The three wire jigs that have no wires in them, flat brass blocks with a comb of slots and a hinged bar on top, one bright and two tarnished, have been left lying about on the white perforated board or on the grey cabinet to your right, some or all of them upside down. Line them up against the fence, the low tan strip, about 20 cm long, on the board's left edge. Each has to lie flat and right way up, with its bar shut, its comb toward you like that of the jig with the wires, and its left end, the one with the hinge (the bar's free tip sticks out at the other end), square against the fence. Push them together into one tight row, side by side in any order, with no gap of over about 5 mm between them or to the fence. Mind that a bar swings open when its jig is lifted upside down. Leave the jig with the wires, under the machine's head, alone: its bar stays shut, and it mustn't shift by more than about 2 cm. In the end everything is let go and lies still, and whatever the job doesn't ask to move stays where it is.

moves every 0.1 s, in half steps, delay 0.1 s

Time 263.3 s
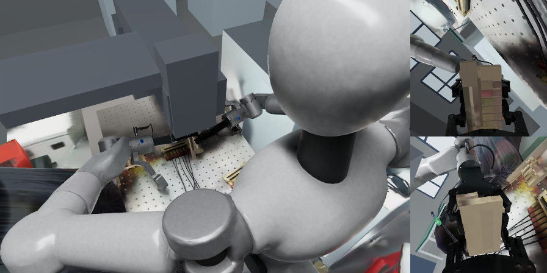C550 R493675397422503437461576552054e610641403 L491672401585525546453575546053e434621299

R500500500500500500515
hold
hold
hold
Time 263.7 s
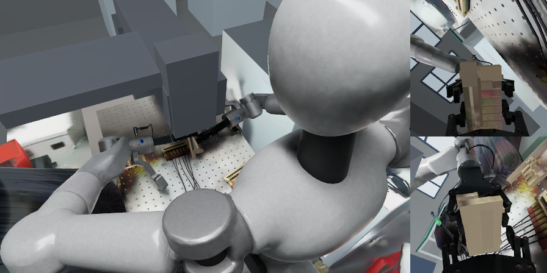C550 R493675397422503437461576552070e610641403 L491672401585525546453575546053e434621299

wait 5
L497498501500496500490e500500496
L487494505498490499490e497496488
L472486509497484497490e494490478
L454478515495474498490e492484468
L439474515492468499490e491478457
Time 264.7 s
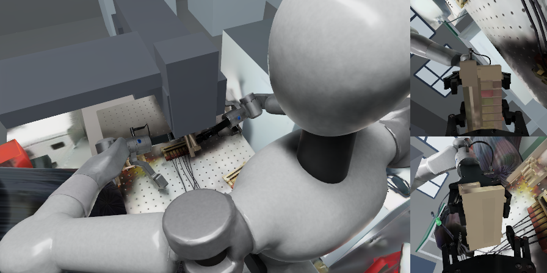C550 R493675397422503437461576552070e610641403 L487670403581525554450577539053e433619296

L430472511491464496490e492474448
L421470505487458494490e495472441
L415472493481456494490e497470431
L415474480480456491490e502470426
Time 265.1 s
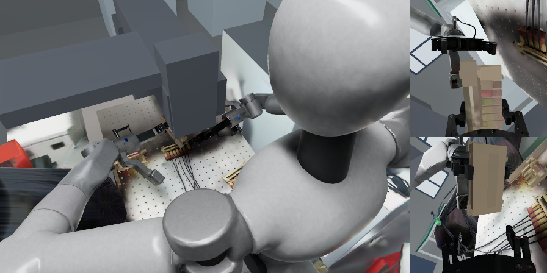C550 R493675397422503437461576552070e610641403 L471665405563529572445582516053e432614285

L418476468477456488490e507470424
L426484454473456486490e512470422
L441490441472460485490e518472420
L454494430470464483490e523474423
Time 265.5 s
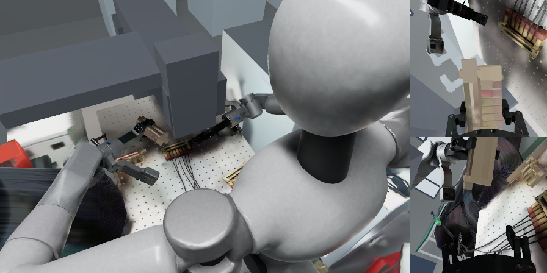C550 R493675397422503437461576552070e610641403 L455662397541539583454587482053e434608270

L470496424469470480490e528478427
L487498420469474480490e531482430
L504498421470478478490e533484436
L517500422472484479490e534486443
